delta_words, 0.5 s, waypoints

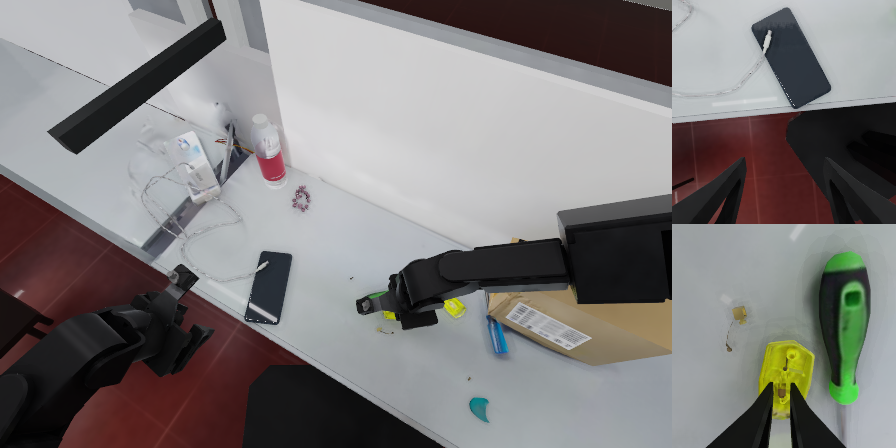R 146 634 153, 0 100 0, -16 0 99, 13. L -230 510 101, 24 90 35, 83 1 -56, 61. Base. Camera 655, 1 87 49, 100 -1 0

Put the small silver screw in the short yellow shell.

R left 2 up 13 near 3 tipnear 1 ccw 2 tipright 1 close 1 L close 1 B500500500
